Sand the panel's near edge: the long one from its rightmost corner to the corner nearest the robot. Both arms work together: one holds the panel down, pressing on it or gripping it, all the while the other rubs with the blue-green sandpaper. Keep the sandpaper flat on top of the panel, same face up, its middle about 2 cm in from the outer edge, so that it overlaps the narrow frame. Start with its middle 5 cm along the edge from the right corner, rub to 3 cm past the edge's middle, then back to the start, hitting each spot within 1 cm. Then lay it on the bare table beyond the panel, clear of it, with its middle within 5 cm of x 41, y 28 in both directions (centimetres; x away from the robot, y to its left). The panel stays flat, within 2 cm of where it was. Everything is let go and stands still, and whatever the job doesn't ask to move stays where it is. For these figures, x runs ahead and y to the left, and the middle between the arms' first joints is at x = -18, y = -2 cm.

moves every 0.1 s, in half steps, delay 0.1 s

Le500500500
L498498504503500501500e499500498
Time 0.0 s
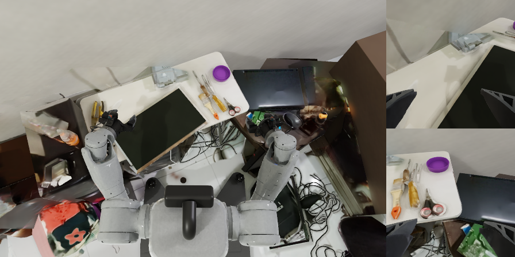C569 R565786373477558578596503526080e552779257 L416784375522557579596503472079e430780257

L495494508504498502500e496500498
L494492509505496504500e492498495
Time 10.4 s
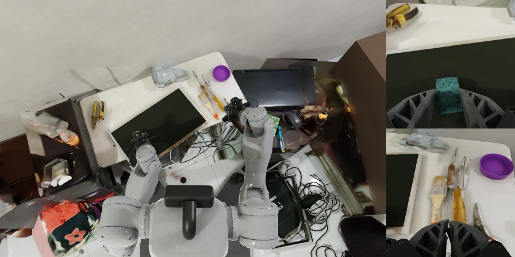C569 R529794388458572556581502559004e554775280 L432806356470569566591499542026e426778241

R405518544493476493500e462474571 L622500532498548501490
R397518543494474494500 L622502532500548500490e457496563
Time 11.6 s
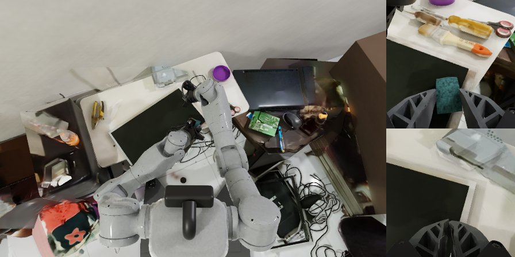C569 R482811409453582533557500582004e530752312 L498810373535569563588499452026e415772280

R492500503 L509502504e496492517
R498498501 Le492492510
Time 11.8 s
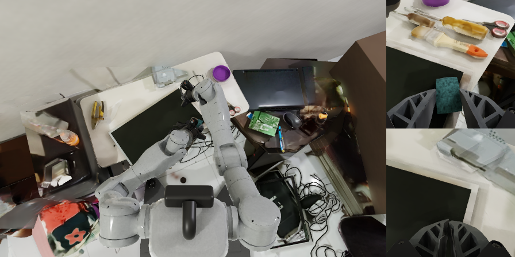C569 R481811409453582533557500582004e529751313 L501811374537569563587500450026e416771282

R498496501
R497496499
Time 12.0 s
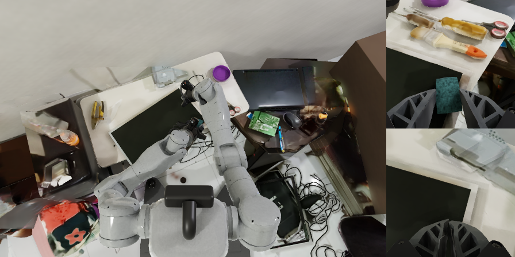C569 R481811409453582533557500582004e529751313 L501810374537569563586500450026e415770283

hold
hold
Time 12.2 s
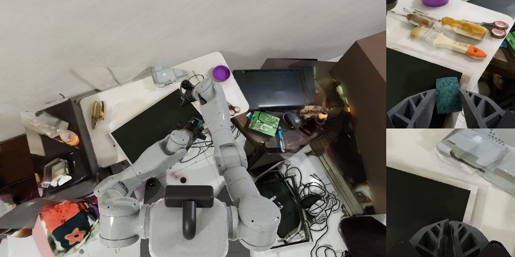C569 R481811409453582533557500582004e529751313 L501811374537569563586500450026e415770283

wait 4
R498504501
R498512501
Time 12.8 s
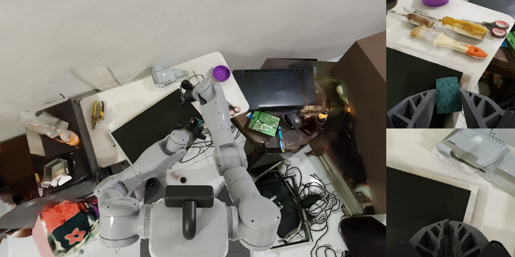C569 R480811409453582533557501582004e529751313 L501811374536569563587500450026e415770283

R500512500
R501508502
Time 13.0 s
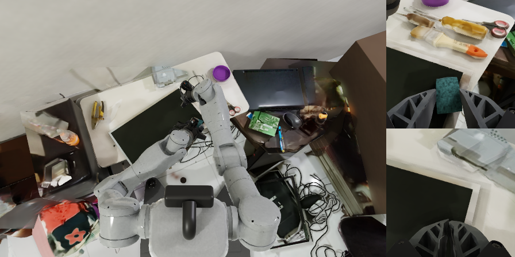C569 R480812409453582533557501582004e528751313 L501811374536569563587500450026e415770283

R501504502
R502506499
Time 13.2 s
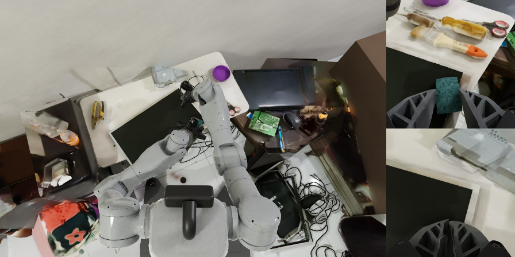C569 R480813409452581533557500582004e528751313 L501811374536569563587500450026e415770283

R502508499
R502512499
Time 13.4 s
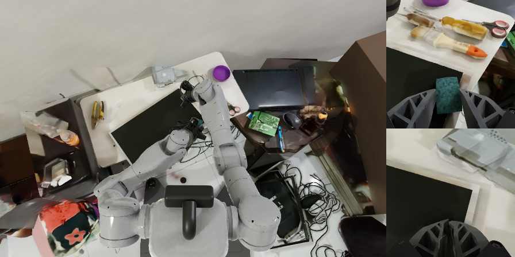C569 R480813409452581533557500582004e528750313 L501811374536569563587500450026e415770283

R503514498
R504514495
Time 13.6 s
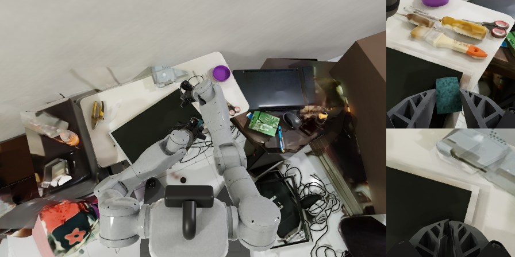C569 R480813410452581533557500582004e528750313 L501811374536569563587500450026e415770283

R504514495
R504514495
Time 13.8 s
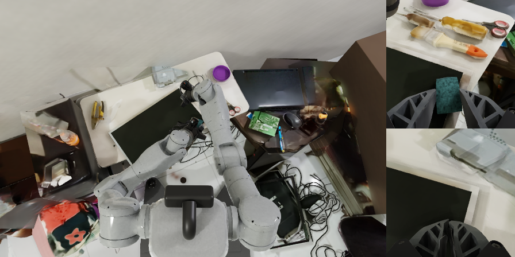C569 R480813410452581534557500582004e528750313 L501811374536569563587500450026e415770283

R506516494
R506516494
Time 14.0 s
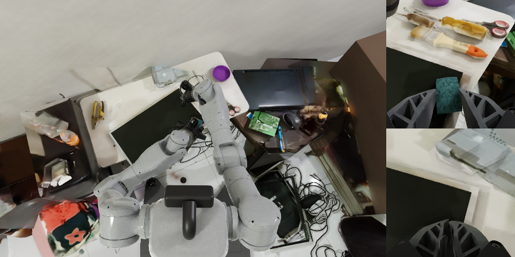C569 R480813410452581534557500582004e528750313 L501811374536569563587500450026e415770283

R506516494
R506516494
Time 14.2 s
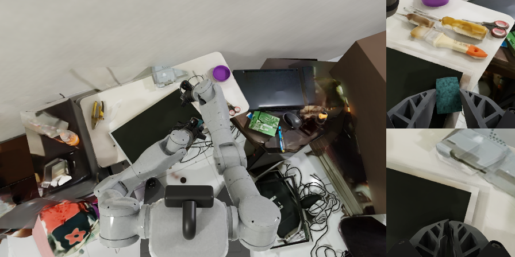C569 R480813410452581534557500582004e528750313 L501811374536569563587500450026e415770283

R505516492
R505516492
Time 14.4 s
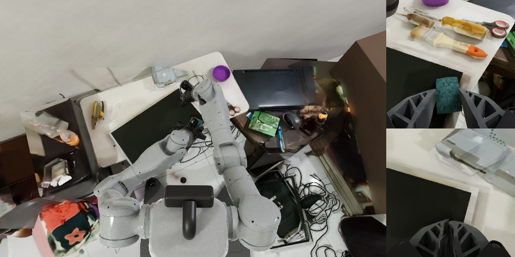C569 R480813410452581534557500582004e528750313 L501811374536569563587500450026e415770283

R505516492 L499506498
R506518491 L498514497
R506520491 L498516497
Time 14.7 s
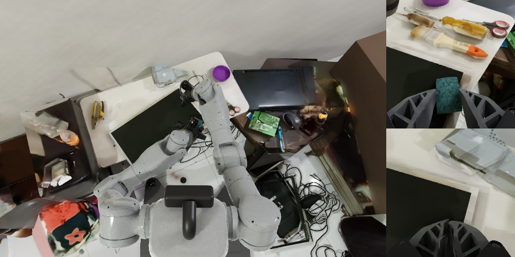C569 R480813410452581534557500582004e528750313 L500811374536569563587500450026e415770283

R506520491 L501514497
R506520491 L501508497
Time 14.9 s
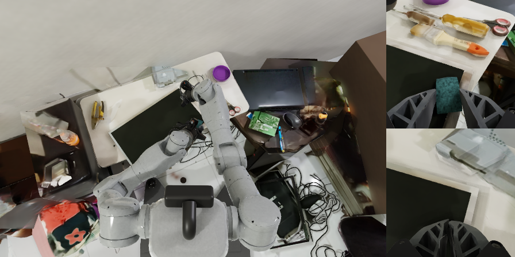C569 R480813410452581534557500582004e528750313 L500812374536568563587500450026e415770283

R506520491 L500508496
R506520491 L477506479
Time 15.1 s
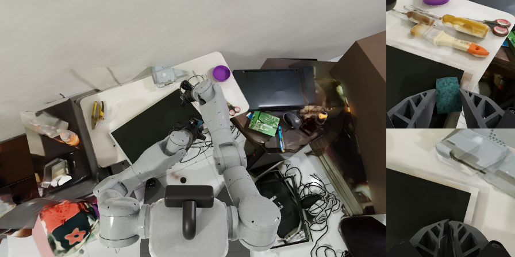C569 R480813410452581534557500582004e528750313 L500812374537568563587500450026e415770283

R506520491 L455506462
R506520491 L444508452e435478468
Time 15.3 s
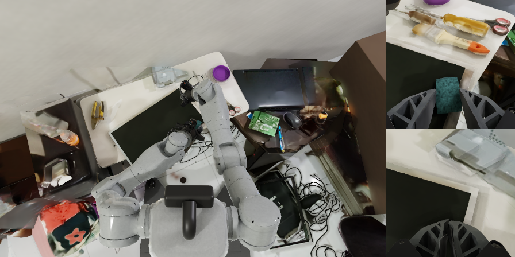C569 R479813411451581534557500582004e528750313 L498812372537568564587500450026e412770281

R506520491 L445508450e435474468
R506520491 L445508450
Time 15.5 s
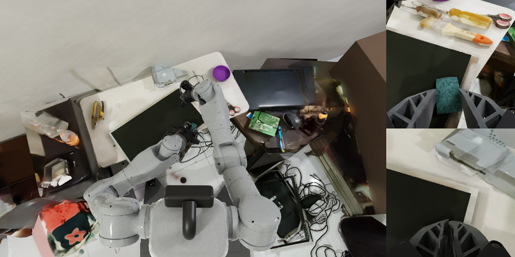C569 R479813411451581534557500582004e528750313 L492812368537568564587500450026e406767278

R508518490 L446508449
R508518490 L446508449
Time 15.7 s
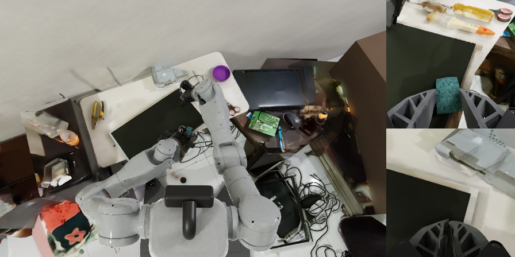C569 R479813411451581534557500582004e528749314 L486812364536568564587500450026e400765274

R508520490 L446506449
R508520490 L446506449
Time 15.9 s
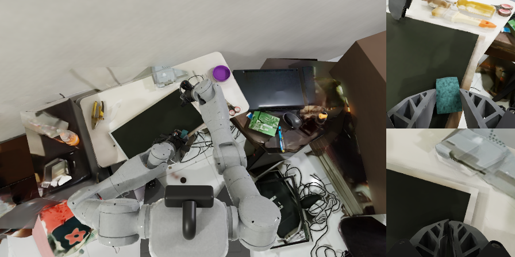C569 R479813411451581534557500582004e528750314 L481812359536568564587500450026e394761270

R508522490 L445506450
R508524490 L446506451
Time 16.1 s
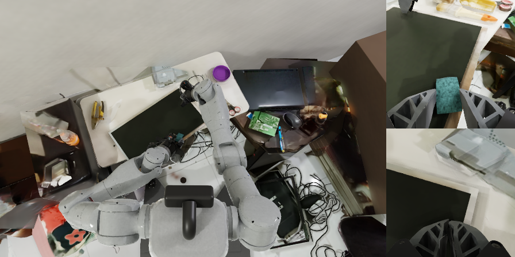C569 R479813411451580534557500582004e528750314 L475812355537568564587500450026e389757266

R508524490 L446506451
R507522489 L446506449
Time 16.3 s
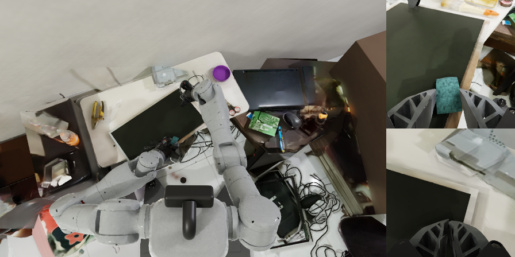C569 R479813411451580534557500582004e528749314 L470812351537568564587500450026e384752263

R507520489 L446506449
R507520489 L468506468
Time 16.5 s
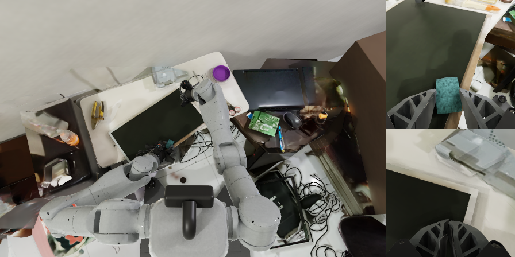C569 R479813411451580534557500582004e528749314 L464812346536568564587500450026e379746260

R508522490 L490506485
R508522490 L524506511
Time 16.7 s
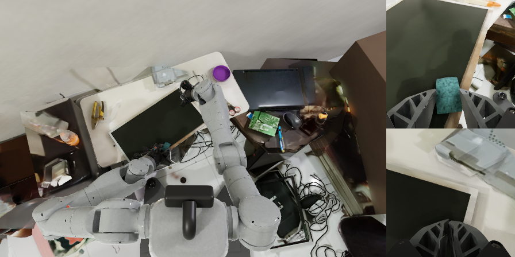C569 R479813411451580534557500582004e528749314 L462812344536568564587500450026e377742259

R507522489 L544504529
R507522489 L555504539
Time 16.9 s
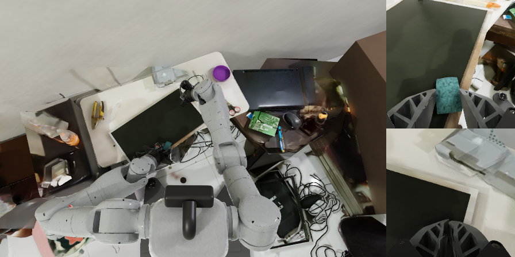C569 R479813411451580534557500582004e528749314 L465812346536568564587501450026e379745260

R507522489 L555504539
R507522489 L556504540
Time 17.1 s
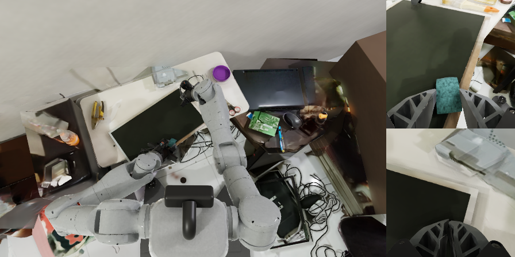C569 R479813411451580534557500582004e528749314 L470812350536568563587500450026e384752262

R507520489 L556506540
R507520489 L553506540
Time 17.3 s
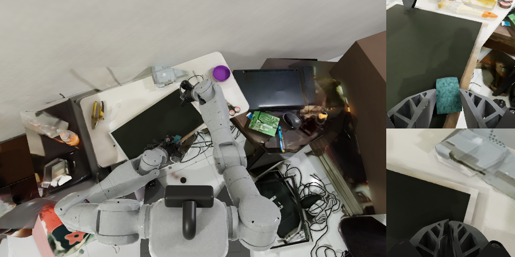C569 R479813411451580534557500582004e528749314 L476812355536568563587500450026e389757266

R508522490 L555506539
R508522490 L555506539
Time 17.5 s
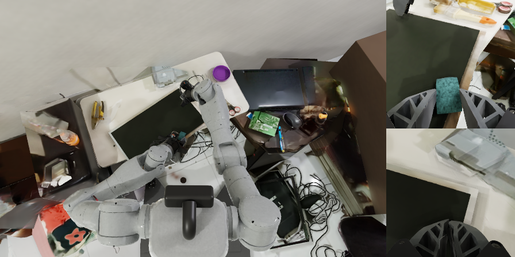C569 R479813411451580534557500582004e528749314 L481812359536568564587500450026e394762270

R507522489 L555506539
R507522489 L553506540
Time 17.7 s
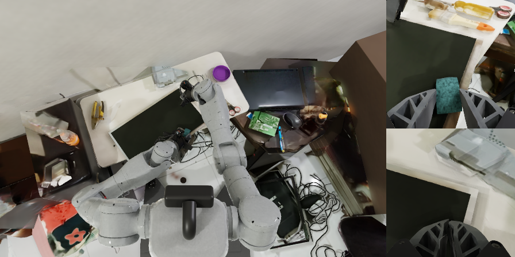C569 R479813411451580534557500582004e528749314 L487812363536568564587500450026e400765274

R507522489 L551506536
R507522489 L533506522
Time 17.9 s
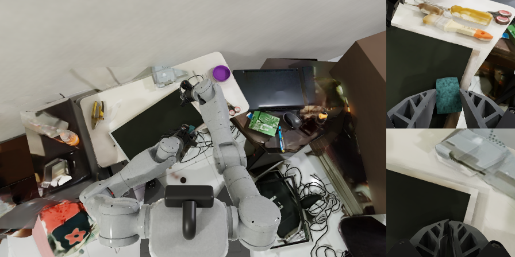C569 R479813411451580534557500582004e528749314 L492812367537568564587500450026e405767278

R507522489 L525506517
R507522489 L525506517
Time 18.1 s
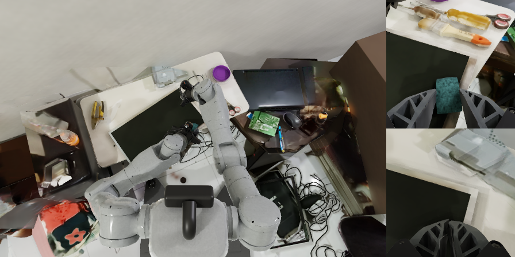C569 R479813411451580534557500582004e528749314 L495812370537568564587500450026e409768280

R507520489 L527506516e518498529
R507520489 L522506512e513494528
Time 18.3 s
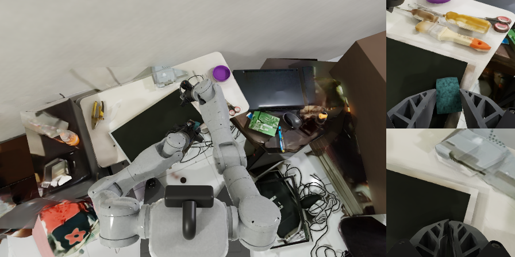C569 R479813411451580534557500582004e528749314 L498812372537568564587500450026e411769283

R508522490 L517506508
R508522490 L511506503
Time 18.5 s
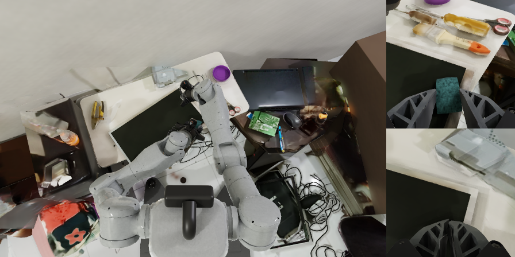C569 R479813411451580534557500582004e528749314 L499812374536568564587500450026e412768285

R507522489 L503506498
R507522489 L502490496
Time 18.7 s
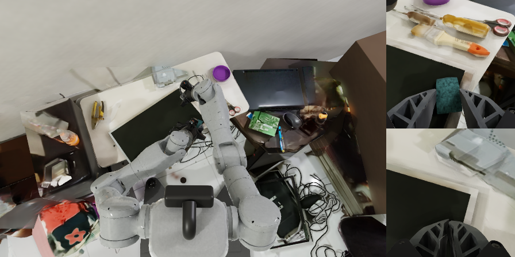C569 R479813411451580534557500582004e528749314 L500812374536568564587500450026e413768286

R507522489 L502476496
R507522489 L502478499
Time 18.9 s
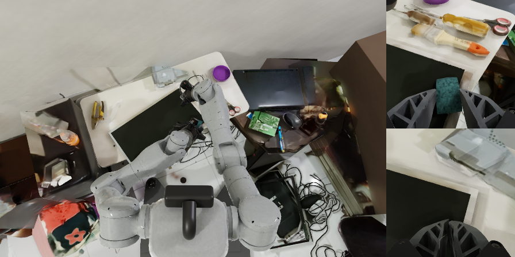C569 R479813411451580534557500582004e528749314 L500811374536569563587500450026e413768286

R507522489 L503492501
R507520489 L502504499
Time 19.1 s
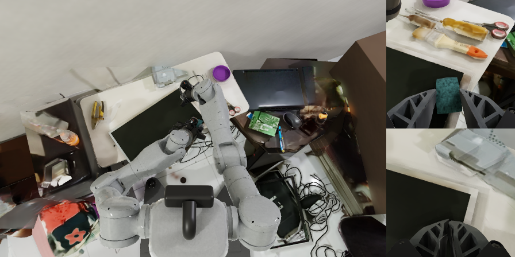C569 R479813411451580534557500582004e528749314 L500810374536569563587500450026e413768286

R507520489 L502508499
R508522490 L500500500
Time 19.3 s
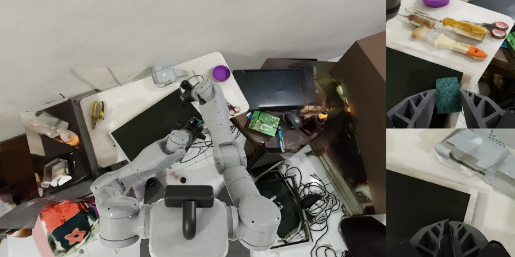C569 R479813411451580534557500582004e528749314 L500810374536569563587500450026e413768286

R508522490 L500500500
R507522489
